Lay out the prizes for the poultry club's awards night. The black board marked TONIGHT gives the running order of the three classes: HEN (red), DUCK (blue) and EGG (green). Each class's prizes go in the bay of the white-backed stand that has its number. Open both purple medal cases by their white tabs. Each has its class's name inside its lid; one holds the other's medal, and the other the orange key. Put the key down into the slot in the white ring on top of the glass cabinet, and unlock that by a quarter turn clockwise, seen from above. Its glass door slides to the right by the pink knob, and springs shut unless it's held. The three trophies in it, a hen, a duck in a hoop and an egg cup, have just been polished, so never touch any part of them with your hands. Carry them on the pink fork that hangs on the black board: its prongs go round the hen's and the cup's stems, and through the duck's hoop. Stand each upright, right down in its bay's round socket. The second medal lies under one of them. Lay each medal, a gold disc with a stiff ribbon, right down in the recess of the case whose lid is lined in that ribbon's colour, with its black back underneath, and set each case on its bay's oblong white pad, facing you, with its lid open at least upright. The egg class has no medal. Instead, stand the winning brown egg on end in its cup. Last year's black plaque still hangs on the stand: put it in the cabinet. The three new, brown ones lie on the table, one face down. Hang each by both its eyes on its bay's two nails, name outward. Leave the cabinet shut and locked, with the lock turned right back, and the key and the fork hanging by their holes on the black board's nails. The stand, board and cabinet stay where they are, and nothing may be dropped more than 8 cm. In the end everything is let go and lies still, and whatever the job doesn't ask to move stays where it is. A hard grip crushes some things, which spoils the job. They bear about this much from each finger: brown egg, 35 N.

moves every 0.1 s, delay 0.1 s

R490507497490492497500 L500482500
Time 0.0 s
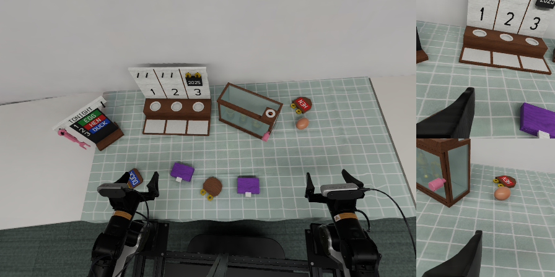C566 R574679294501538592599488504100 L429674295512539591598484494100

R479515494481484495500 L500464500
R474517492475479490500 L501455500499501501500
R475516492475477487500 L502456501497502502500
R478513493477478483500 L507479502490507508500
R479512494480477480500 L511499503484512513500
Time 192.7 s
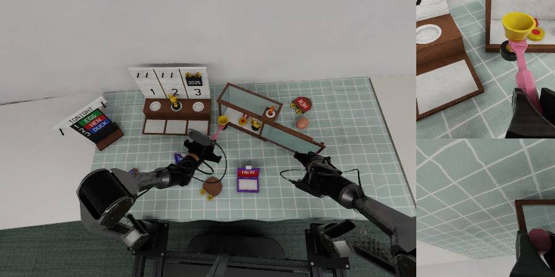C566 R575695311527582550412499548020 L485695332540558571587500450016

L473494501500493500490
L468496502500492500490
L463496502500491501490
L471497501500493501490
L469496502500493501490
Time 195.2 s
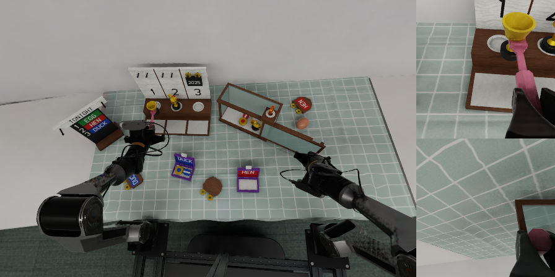C566 R575695311527582550412499548020 L426688346500557582600499500016

L494504515
L495504516
L496503512
L497502510
L497503510
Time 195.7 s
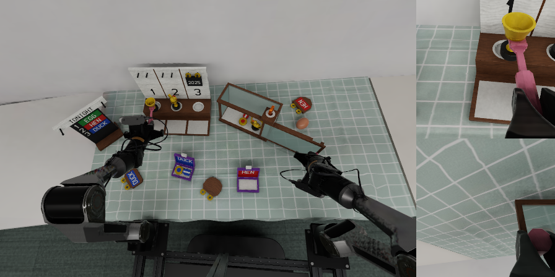C566 R575695311527582550412499548020 L424689351500557582600499501016

L497503511
L497503512
L498502509
L498502507
L498502506
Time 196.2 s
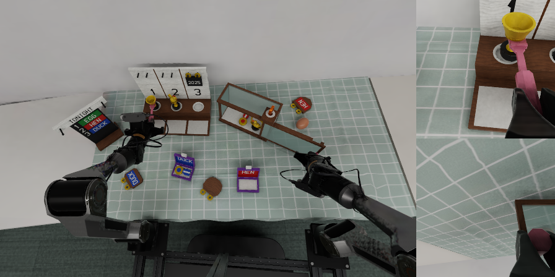C566 R575695311527582550412499548020 L424690354500557582600499501016

L497502506
L497502506
L497501505
L498501504
L498500503
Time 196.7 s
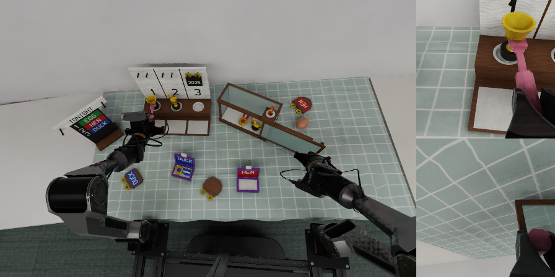C566 R575695311527582550412499548020 L424691354500558582600499501016

L498500503
L497500503
L497500503
L497500503
L498500503
L498500503
L498500503
L497500503
L497500503
L498500503
L498500503
L498500503
L498500503
L499499503
L499499502
L499499502
L498500502
L498500502
L498499502
L499499502
L499499502
L499499502
L498499502
L498500502
L498500502
L499499502
L499499502
L499499502
L498499502
L498499502
L499500502
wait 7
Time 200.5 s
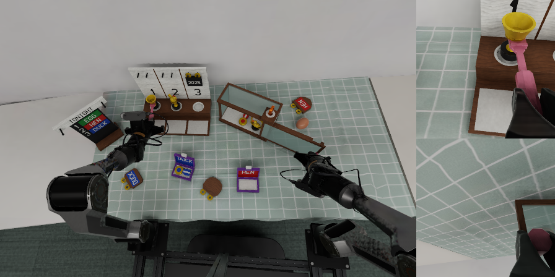C566 R575695311527582550412499548020 L424691355499557582600499501016

hold
hold
L500499501
hold
L500499502
L500500502
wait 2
L500502499
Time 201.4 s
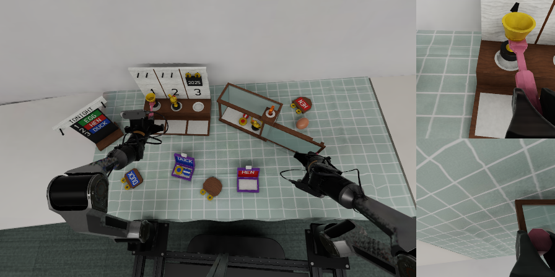C566 R575695311527582550412499548020 L424690356499557582600499501016

L500502498
L500502498
L500502499
L500502499
L500502498
L500502498
L500502498
L500502498
L500502498
L500502499
L500502499
L500502498
L500502498
L501502499
L501502499
L500502499
L500502498
L500502498
L501501499
L501502499
L500502498
L500502498
L500501499
L501501499
L500502499
L500502499
L500501499
hold
L501501499
L501501499
hold
L500501499
L500503499
L501504499
L501506499
L500506499
L500506499
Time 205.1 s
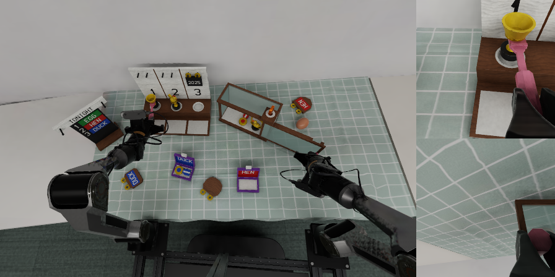C566 R575695311527582550412499548020 L423691356499558582600500501016

L500506499
L500508498
L500509498
L500511497
L500511496
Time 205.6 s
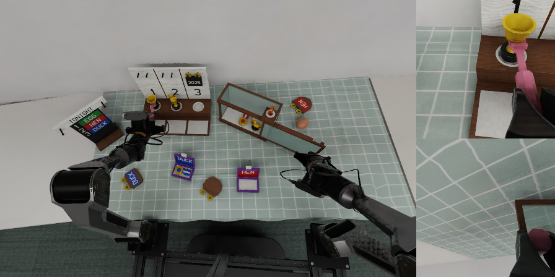C566 R575695311527582550412499548020 L423693357499557582600500501016

L500509495
L500508495
L500507495
L500506495
L500506495
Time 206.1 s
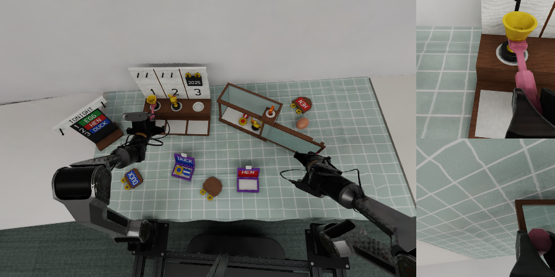C566 R575695311527582550412499548020 L423694357499556583600500501016

L501506495
L501506495
L500506495
L500506495
L500506495
L500506495
L500506495
L501506495
L501506495
L500506495
L500506495
L500506495
L500506495
L500506495
L500505496
L501503498
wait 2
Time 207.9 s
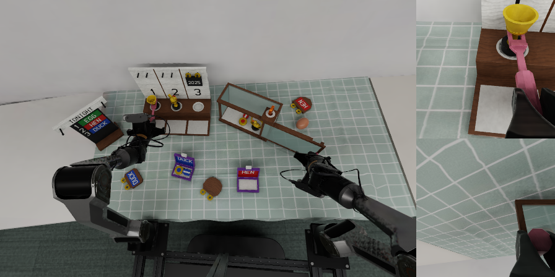C566 R575695311527582550412499548020 L423696356499557582600500501016

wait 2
L500500497
L499499494
L500499489
L500497487
L500496486
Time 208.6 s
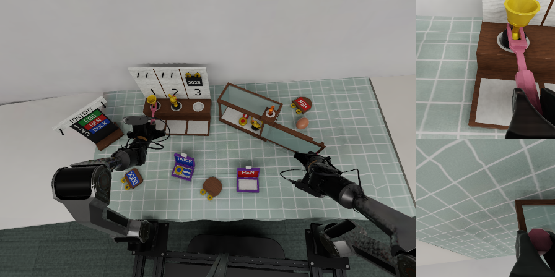C566 R575695311527582550412499548020 L423697353499558581600500501016

L500496486
L500496484
L500495482
L503494477
L505494473501501500490
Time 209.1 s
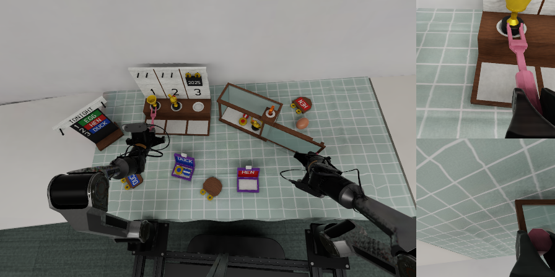C566 R575695311527582550412499548020 L423697346499558581600500502016

L523489480502506500490
L540485490503511501490
L556480495504515501490
L564480494503518501490
L568481490502519500490
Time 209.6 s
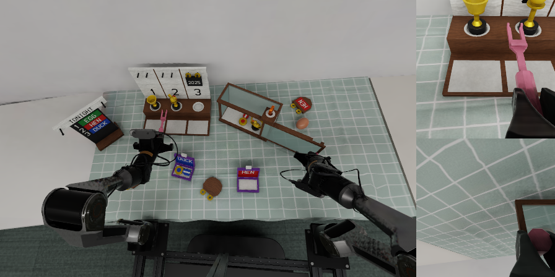C566 R575695311527582550412499548020 L437693339509556583599500489016

L570482488501519499490
L570483488501518498490
L570486488501517498490
L570492488500516499490
L571497488500516500490
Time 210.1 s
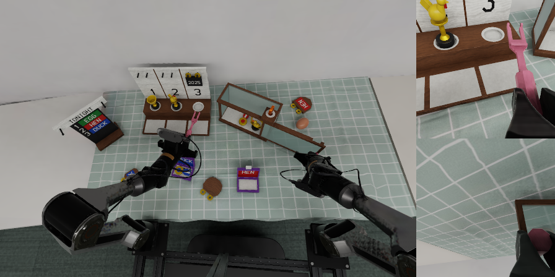C566 R575695311527582550412499548020 L465687333531554578593498464016

L571504486499515501490
L571508484498515501490
L571510479499514502490
L571511476499514502490
L558508486500510502490
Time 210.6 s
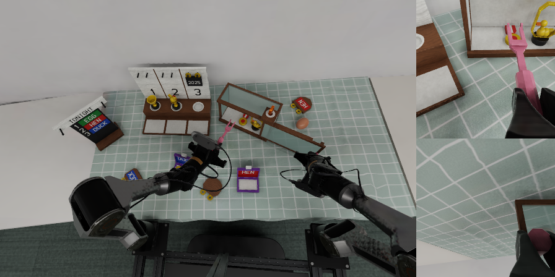C566 R575695311527582550412499548020 L494691325546557568583499445016

L544503499500507501490
L526499505501503500490
L514498504
L507499501
L505498500
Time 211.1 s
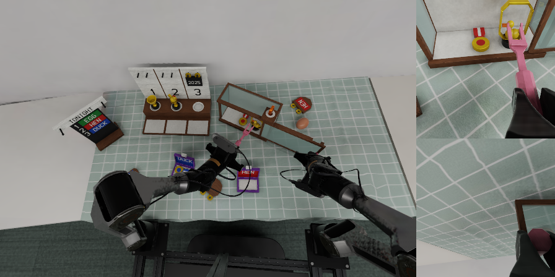C566 R575695311527582550412499548020 L507693324549557565580500440016

L506497501
L506497501
L506498500
L505498500
L504498500
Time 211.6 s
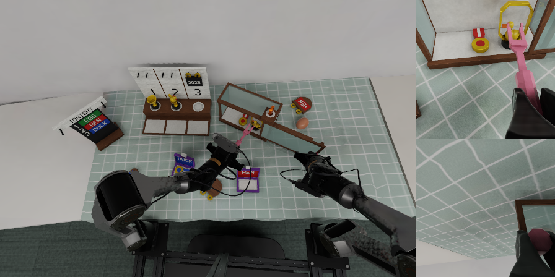C566 R575695311527582550412499548020 L507693324549557565580500440016

L504498500
L504498499
L504498500
L504498500
L504498499
L504498499
L504498500
L504498500
L504498499
L504498500
L504498500
L504498500
L504498500
L504498500
L503498499
L502499499
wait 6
L506499505
L512499511500499499490
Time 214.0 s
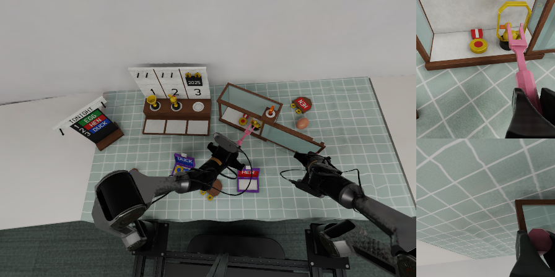C566 R575695311527582550412499548020 L508693324550557565579500439016

L514499515
L512500516
L509501514
L507501514500498500490
L505501513
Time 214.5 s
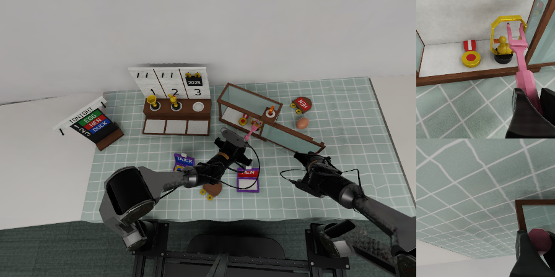C566 R575695311527582550412499548020 L515692329551557565579499438016

L505501513
L503499511
L502497509
L499494506
L498491503
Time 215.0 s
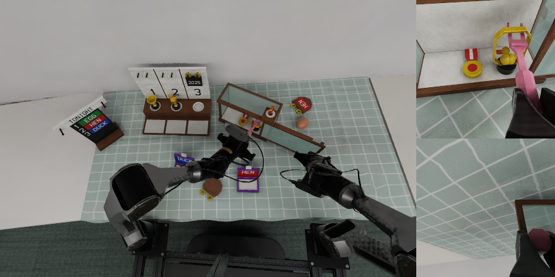C566 R575695311527582550412499548020 L517692333550556566579500439016

L497489502
L497485502
L498483502
L498482502
L496485499
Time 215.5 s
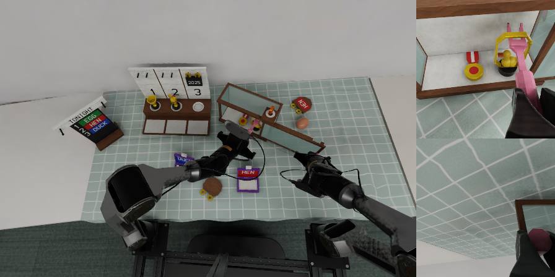C566 R575695311527582550412499548020 L517689333549558565580500439016

L495485497
L491488492
L488492486
L485495481
L485494482
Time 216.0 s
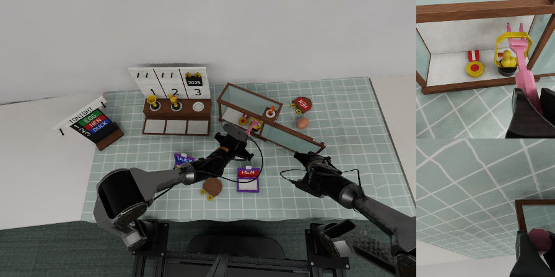C566 R575695311527582550412499548020 L514686329550558564579500439016

L486493485
L490493492
L491493494
L492493494
L492493494
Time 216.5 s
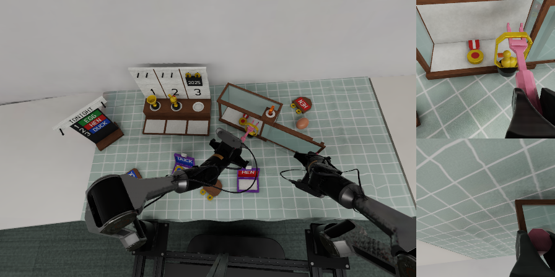C566 R575695311527582550412499548020 L510686324549559564580499439016

L493494494
L493494494
L492494494
L493494495
L494495498
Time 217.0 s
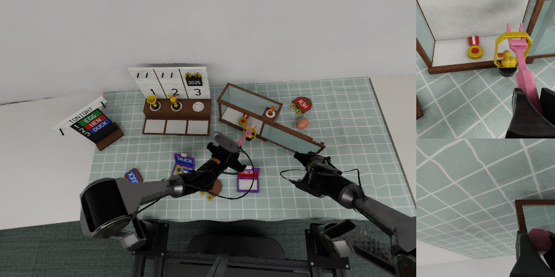C566 R575695311527582550412499548020 L508686321550558564579500439016

L496495500
L497495501
L497494502
L497494502
L497494502
L497494502
L497495502
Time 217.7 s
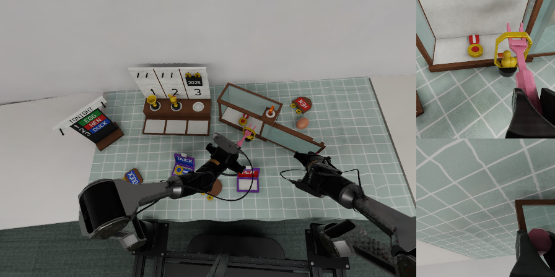C566 R575695311527582550412499548020 L508685320550558565579500439016

L498496502
L498497501
L498497501
L498497501
L498497501
L498497501
L499497501
L499498500
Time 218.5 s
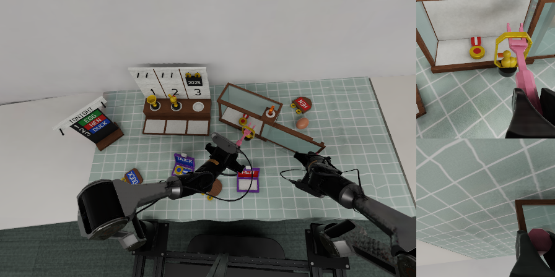C566 R575695311527582550412499548020 L507685321549557566580499440016

hold
hold
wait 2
L486496504500495500490
L472493508500489500490
L462492512499484501490
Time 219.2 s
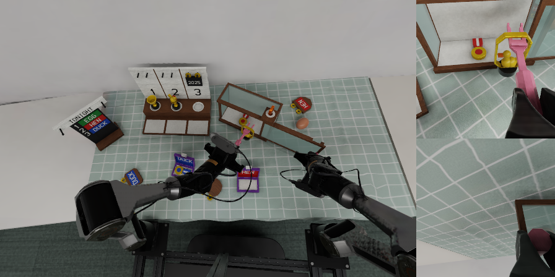C566 R575695311527582550412499548020 L505683321549556567581499442016

L457492515499482501490
L457493517499482501490
L457494518500483501490
L459496521500483501490
L459497523499484501490
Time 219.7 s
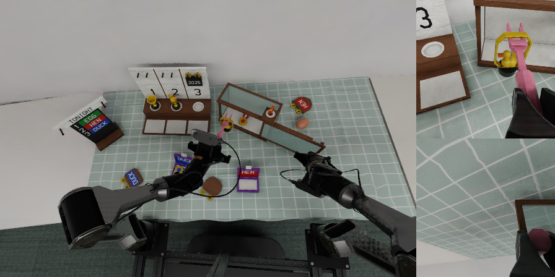C566 R575695311527582550412499548020 L490679327532556576593499463016

L460497525499484501490
L462497527499484501490
L475497520500489500490
L479497520500491500490
L479499522500491500490
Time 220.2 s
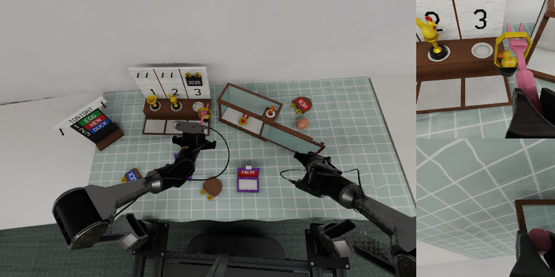C566 R575695311527582550412499548020 L475678336514557581599500483016

L482500525500492500490
L485503525499493501490
L492504518499496501490
L497505517
L500505516
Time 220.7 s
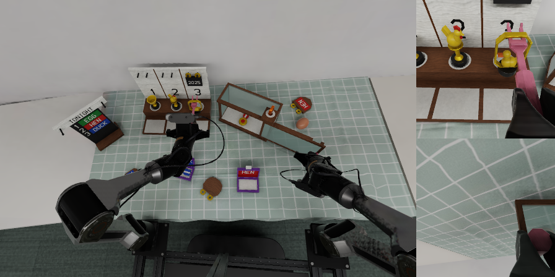C566 R575695311527582550412499548020 L468678344505556583600500494016

L502505516
L503505512
L504505511
L504505511
L504504511
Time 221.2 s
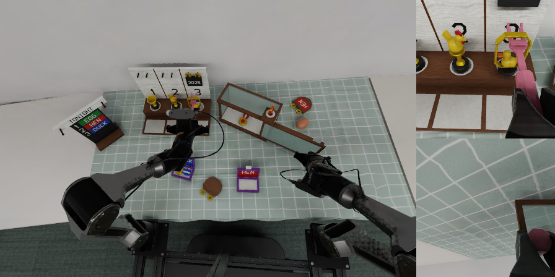C566 R575695311527582550412499548020 L468679349504556583600501494016

L505504510
L504504509
L504505508
L503505506
L503505505
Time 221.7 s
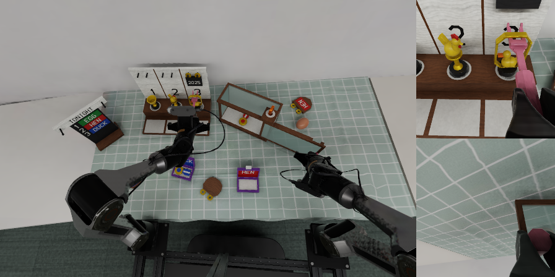C566 R575695311527582550412499548020 L468679351505556583600501494016

L503504504
L504503504
L504503504
L503503503
L503503503
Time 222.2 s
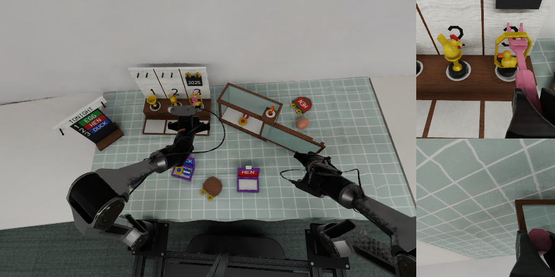C566 R575695311527582550412499548020 L469680352505556583600501494016

L503503503
L503503503
L503503503
L503503503
L502503502
L502502501
hold
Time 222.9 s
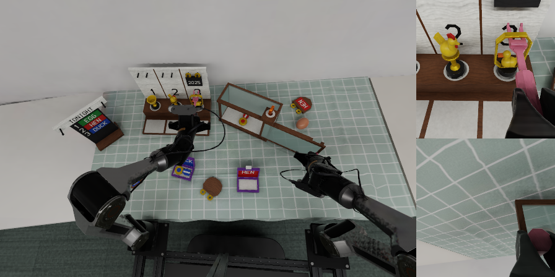C566 R575695311527582550412499548020 L469680352506557582600500493016

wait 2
L500502501
L500504501
L500506501
L499507500
L499509499
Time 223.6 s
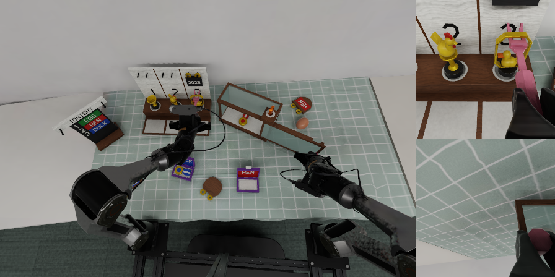C566 R575695311527582550412499548020 L470681353506557582600500492016

L498510498
L498509498
L497510497
L496511497
L496511497
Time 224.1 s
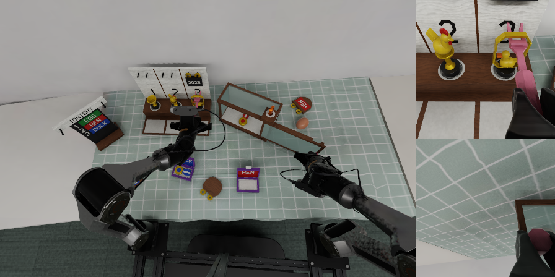C566 R575695311527582550412499548020 L470683353507556582600499492016

L496509497
L495507497
L495505497
L495505497
L495505497
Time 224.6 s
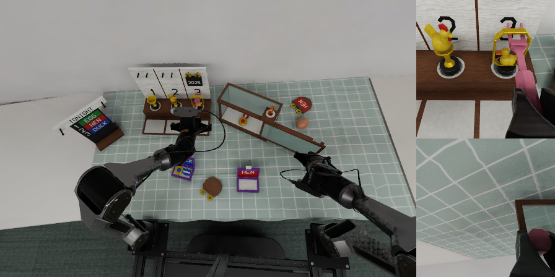C566 R575695311527582550412499548020 L470685353507556582600499492016

L495505497
L495505497
L495505497
L495505497
L496504498
L497503498
L497503498
L497503499
L497503498
L497503498
L497503499
L497504498
L497503498
L497503499
L497503499
L497503498
L497503498
L497503499
L497503498
L497503498
L498503498
L497503499
L497503499
L497503498
L497503498
L497503498
L497503499
L497503498
L497503498
L498503498
L497503499
L497503499
L497503498
L497503498
L497503498
L497503499
L497503499
L497503498
L498503498
L498503498
L497503499
L497503499
L497503498
L497503498
L498503498
L497503498
L497503498
L498504496
L499505493
L499504488
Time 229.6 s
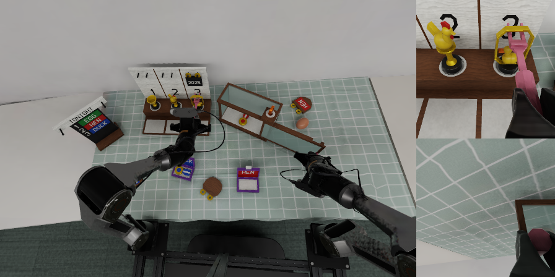C566 R575695311527582550412499548020 L469685353506557582600500492016

L500504484
L499502482
L499499482
L498498480
L498499478
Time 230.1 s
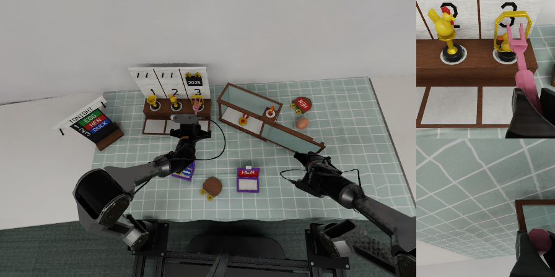C566 R575695311527582550412499548020 L469687347506557582600501492016

L495500473501497498490
L492500469501497498490
L472500477501490497490
L453501488501485496490
L435502494502478495490
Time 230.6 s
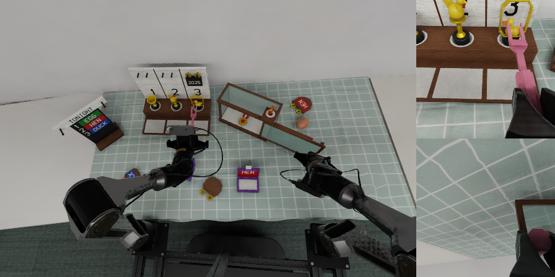C566 R575695311527582550412499548020 L465687338503557582600500496016

L423503496503475494490
L421504494503473496490
L421506493503473497490
L427512494502474499490
L432516495500476501490
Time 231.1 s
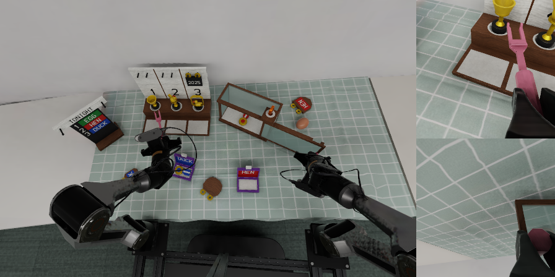C566 R575695311527582550412499548020 L435689337477555580595493531016

L434525497497476503490
L435533497495477505490
L453537497496483504490
L471537499499489502490
L488523500501495501490
